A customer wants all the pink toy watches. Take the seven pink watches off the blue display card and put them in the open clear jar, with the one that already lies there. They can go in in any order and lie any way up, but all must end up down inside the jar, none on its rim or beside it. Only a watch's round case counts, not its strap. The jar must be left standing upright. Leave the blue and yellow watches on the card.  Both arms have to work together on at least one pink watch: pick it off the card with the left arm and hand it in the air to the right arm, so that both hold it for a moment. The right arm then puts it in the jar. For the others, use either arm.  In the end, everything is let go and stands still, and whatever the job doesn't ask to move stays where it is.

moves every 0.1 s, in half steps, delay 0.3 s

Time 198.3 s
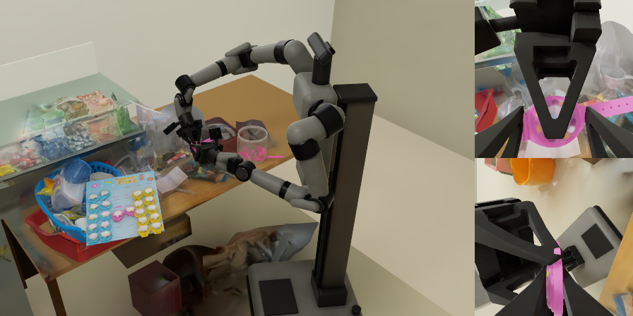C534 R457772661536566434442571540010e509702721 L455769665433503575573524564055e565773586

R490482517 L510520477
R488468543504500502491 L493528447499494494500
R488454561507498507491 L475528425499490488500
R520474586515498512491 L441510406498482482500
R555498594521496514491 L420502398498474476500
R582518603527494515491 L408488392499470474500
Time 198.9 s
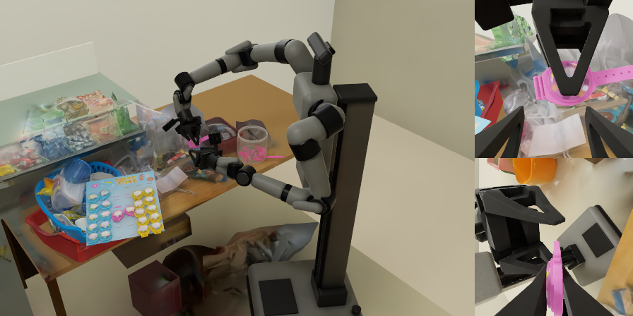C534 R456768665536566434442571539010e511699723 L453772658431504572571524566055e566772584

R590522609530494519491 L404478394501466474500
R592520610532494521491 L404478394499464472500
R588514607534494523491 L404482394499462470500
R588516609534492525491 L400484392499462470500
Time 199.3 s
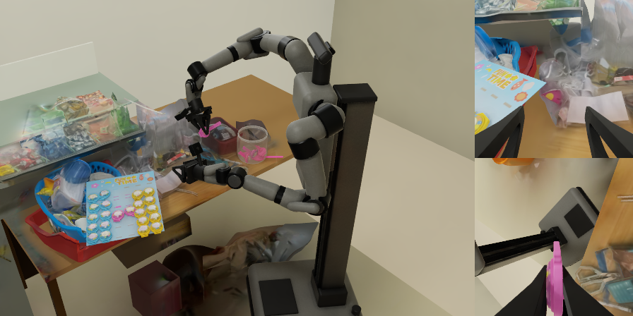C534 R468768682532578447433558545010e523689731 L438776636421521557560514579055e560772584

R590518609536492526491 L402488394499462468500
R589516611536494524491 L402486398499464470500
R588514607534492523491 L399482400499466472500
R586514605530494523491 L404496414498470476500
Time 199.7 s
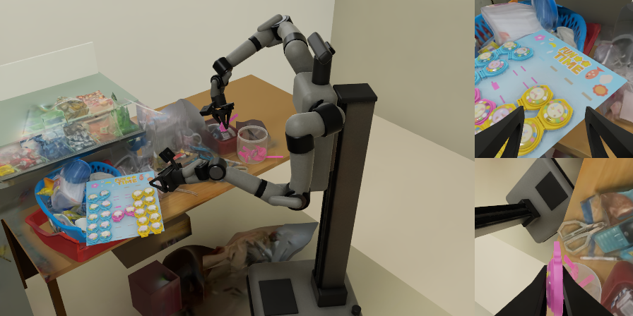C534 R487773702522592467422536551010e544677737 L418774612415541533539505592055e543768587

R584516601526496521491 L409506429496474481500
R566524581521496516491 L425522462497484486500
R552534561517498512491 L439528482499488490500
R527534531510498505491 L460520498500492496500
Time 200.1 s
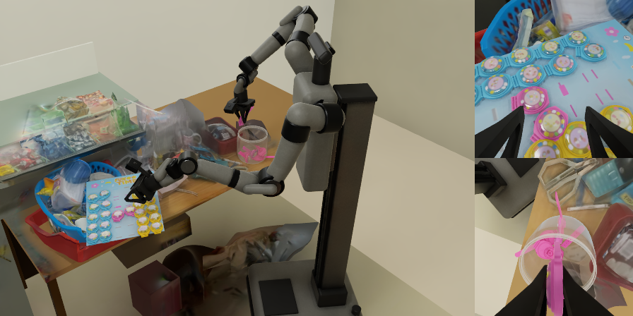C534 R505777722508599489415513551010e563668735 L399775592420558513516501599055e522756590

R517530514506500501491 L475510506
R501516506 L487502505
R500508500 L496502500
R504504502
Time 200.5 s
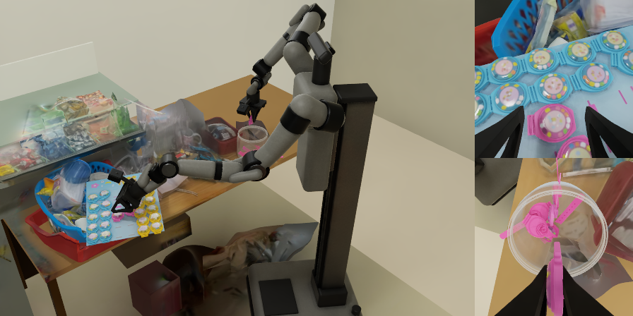C534 R514783732501600498413502550010e569666733 L389781587423564506508501600055e510743593

R504502504
R504502504
R502502504
R502502502
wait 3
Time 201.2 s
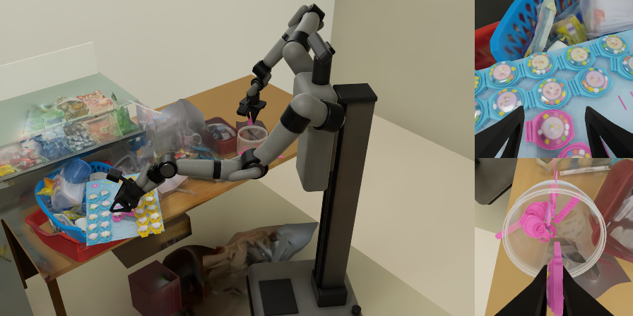C534 R513784732500600499413501550010e568666733 L388782588423564506508501600055e509742594

hold
R500514500 L494512497500494498500
R500526500 L488524495500490498500
R502560498 L494538501500490500500
R502586496 L502544504500490500500
R503606490 L516540504500492498500
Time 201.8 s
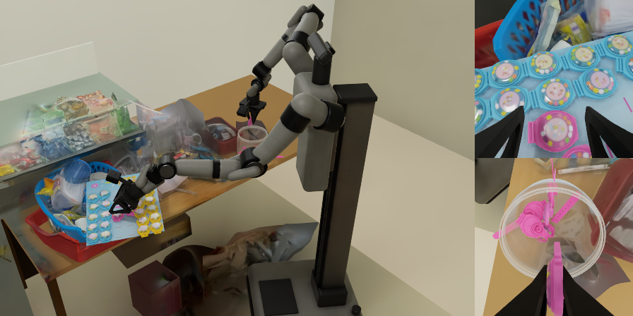C534 R513786733500600500413500549010e566668734 L388784586423564503505501600055e508741595

R501610488 L524528504
R495596489 L522512504
R491578491 L526518501
R482548494 L518516500
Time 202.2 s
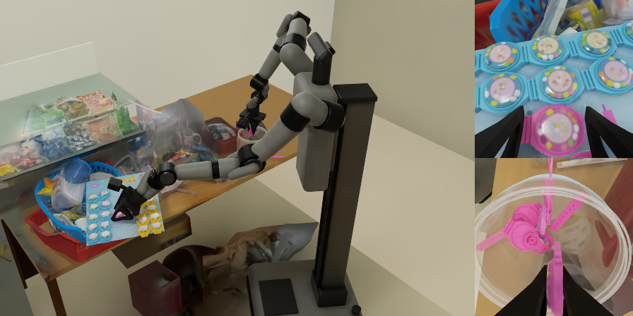C534 R514803735500600502413499550010e555676738 L388790587423564498499501600055e508740597

R486532497 L513518495
R490514495498500502514 L506512497502500498472
R490504495498500504511 L506512497502500498471
R490498495498500504509 L508512497502502498483
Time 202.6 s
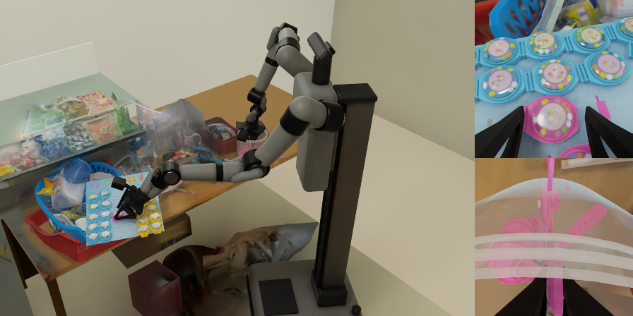C534 R513817734502600501413501549010e545687740 L390790588422563498499501600055e511745598

R492498497 L508512497502502498490
R494498497 L508514497500500498490
R494498497 L506510499500500498490
R505494492 L504510500
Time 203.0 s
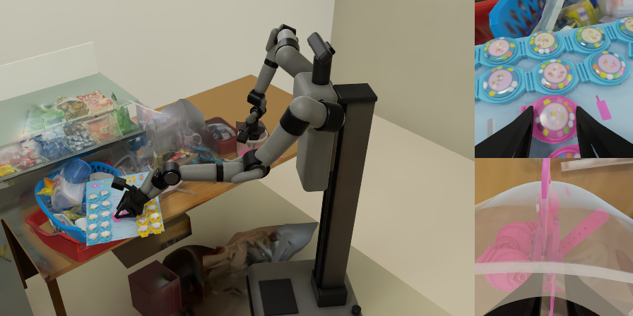C534 R513818734501600500413501549019e544688740 L390790587422562498499501600038e511745598

R515492487 L504510498
R515480489 L496496498
R512470501 L490484499
R501436508 L487458505
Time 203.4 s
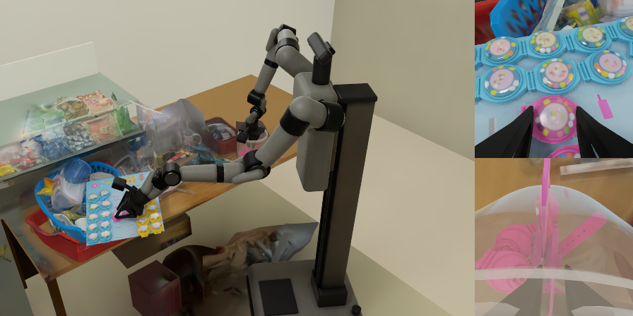C534 R513818733500600500413500549019e545688740 L391790587422562499499501600038e511745597

R497408508 L489434511502502502490
R492382503502502498519 L493430552501510512490
R486372503502502498519 L497432590502518520490
R460386476492504495511 L514452620506526523490
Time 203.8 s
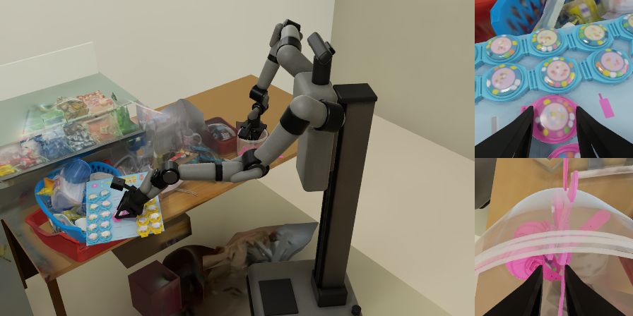C534 R515810731500600498413501549019e550682739 L391789587424565498499501600038e511745597

R440406456485508490500 L521454631507528527490
R415434425477508486500 L533446634507534535490
R411460401472506481500 L544448625506536537490
R408472394468506479500 L568462609504536537490
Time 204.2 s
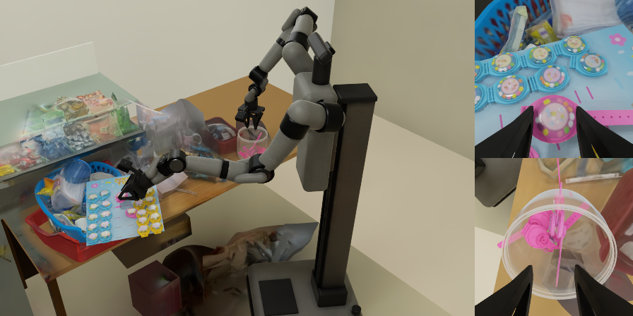C534 R510788728505600495414506551037e561670736 L393780605418556510512501599038e517752599

R410472399466508477500 L584470601504538537490
R408472398464510476500 L602476588504540537490
R410474395464510474500 L611482579504540537490
R416478393465508472500 L615484576504538537490
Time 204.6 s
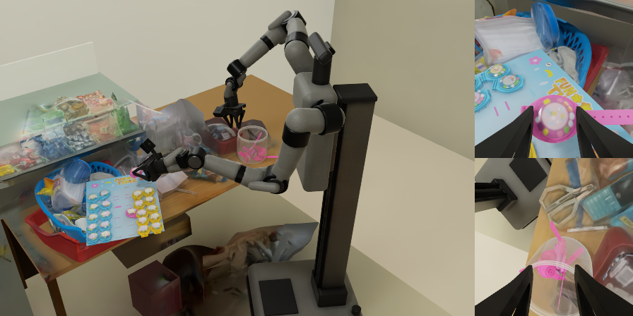C534 R492778711516596475420527553037e549675737 L405772630413535534537503593038e531763599

R416478391464508474500 L617484576505536535490
R418476393466508477500 L613482576505534533490
R420476398470506479500 L611482573503532532490
R434480411478504482500 L593482559501524526490
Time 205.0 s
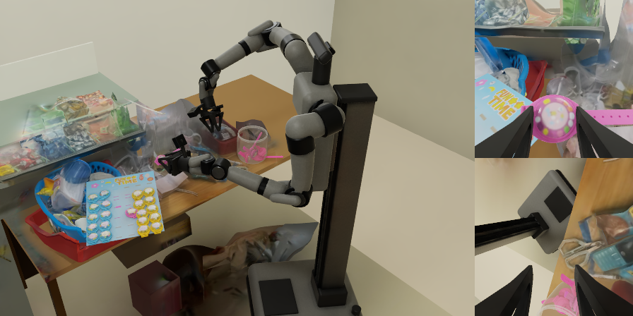C534 R472772692527584452430551550037e530685734 L428771647420513558559511580038e549771591

R445482426483502486500 L577482550502518520490
R465488452489500491500 L547476531500510516490
R475490469494500497500 L528476521501506512490
R491494485 L507474507501502510490
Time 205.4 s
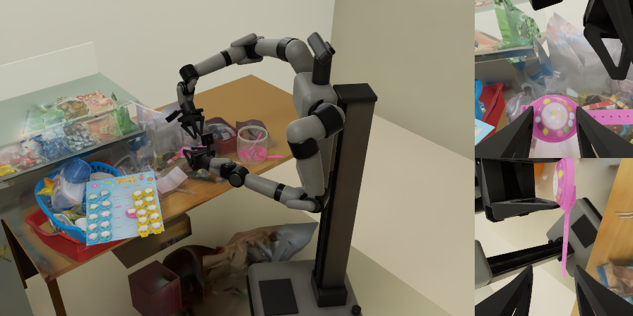C534 R456768675534570437440568542037e514695726 L449772661432499573571520567038e561773587

R496494496 L500474504501502508490
R500496500 L496476500499500508490
R500496500 L496474500499500508490
R500496500 L494474499501500506490
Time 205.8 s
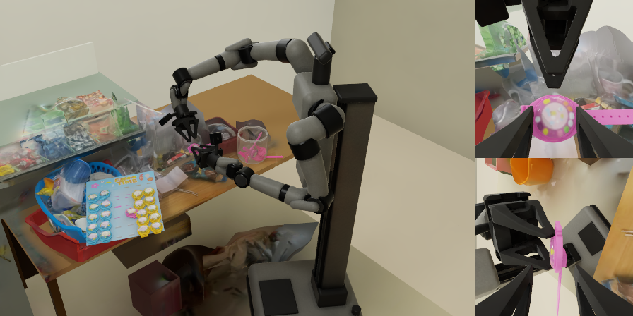C534 R453767669536566434442571539037e509698721 L455772665435497576574522564038e564773586

L494476501501500506490
L496482502
L498486502
L496488500
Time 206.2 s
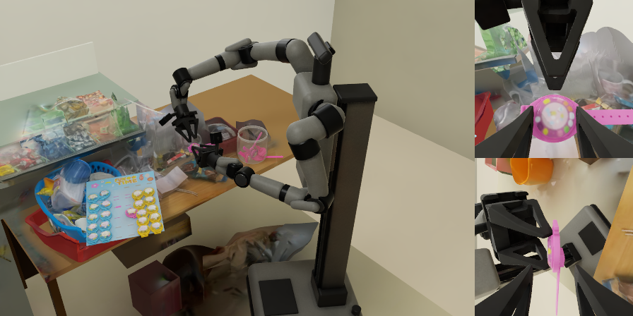C534 R453767669536566434442571540037e509698721 L455771665435496576573523564038e564773586

L498494500
L498496500
hold
hold
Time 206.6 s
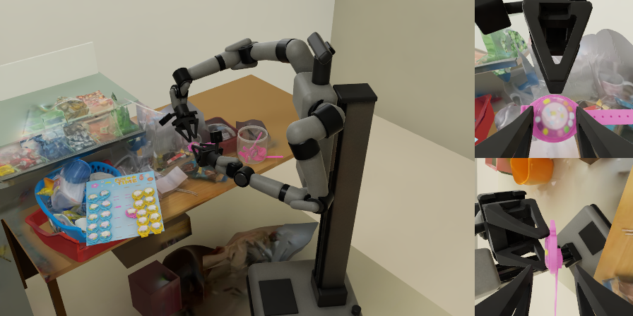C534 R453767669536566434442571540037e509698721 L455770665435496576573524564038e564772586

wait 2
R505506488
R510512479
R517526466
R522538460
R521538468
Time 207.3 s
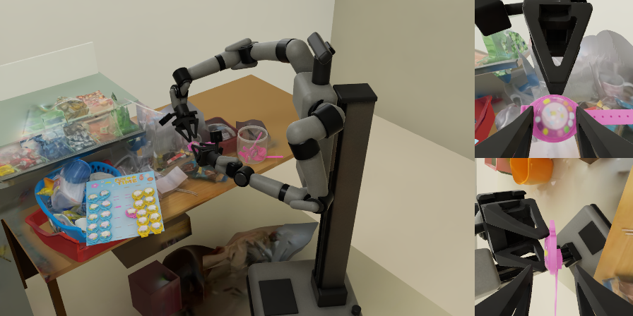C534 R453767669536566434442571540037e509698721 L455769665435495576573524564038e564773586

R516528477
R507514491500500498463
R505508494500500498463
R504506496500500498477
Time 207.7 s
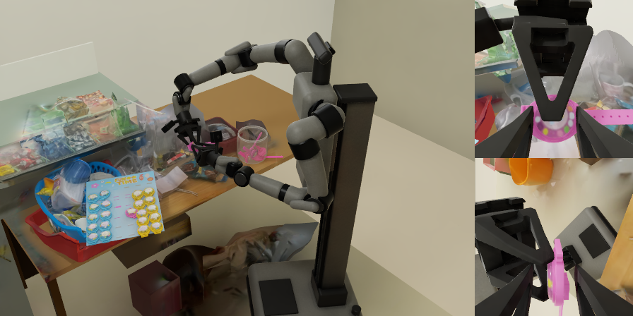C534 R455771663535567434441570540037e509701721 L455769665435495576573524564038e564773586

R504506496498500498491
R504506498498500498491
R504506498498500498491
R504506498
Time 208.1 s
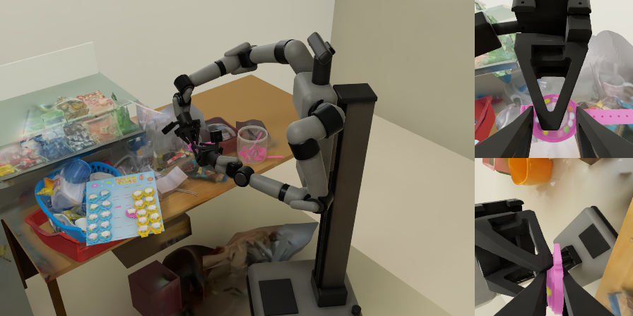C534 R456772662536567435441570540011e508701720 L455769665435495576573524564038e564773586

R504506498
R504506498 L500500500500500500516
R502504498 L500500500500500500516
L500500500500500500512
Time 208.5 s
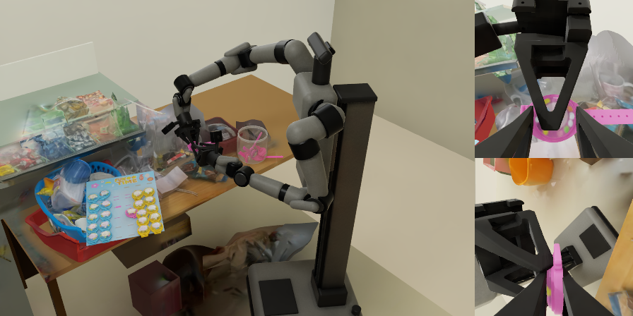C534 R456772662536566434442571540010e508701720 L455769665435495576573524564038e564773586

hold
R498496502
hold
hold
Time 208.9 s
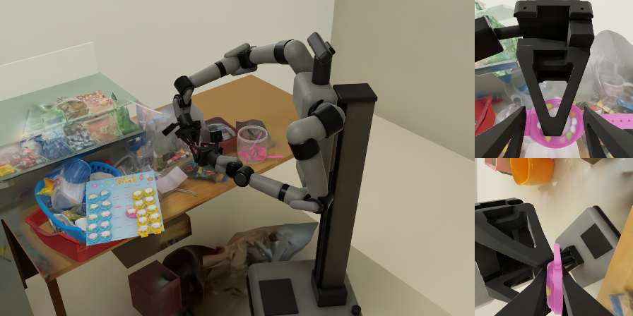C534 R456773661536566434442572540010e508702720 L455769665435495576573524564052e564772586

R495490510 L505510490
R490482519 L510518481
R488466543504500504491 L497526451499494492500
R488456565509498507491 L487536426498488484500
R521472589517498512491 L456524401495474471500
R553494592521494516491 L438512395496466461500
